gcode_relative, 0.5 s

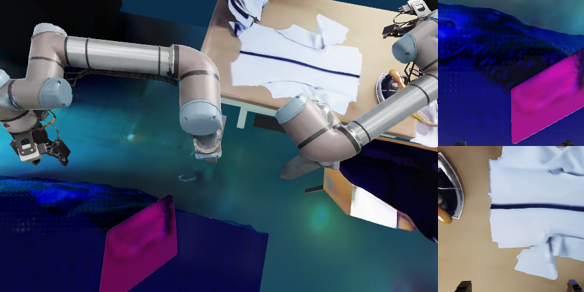R 376 -369 449, 47 -1 -88, 1 100 0, 87. L -378 712 486, -47 -9 -88, 16 -99 1, 87. Camera -403 158 1280, 24 5 -97, 22 -98 0

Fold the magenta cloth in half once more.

T2 G91 G1 X-34.3 Y-31.9 Z-0.2 A0.3 B0.8 C6.9 S87.4
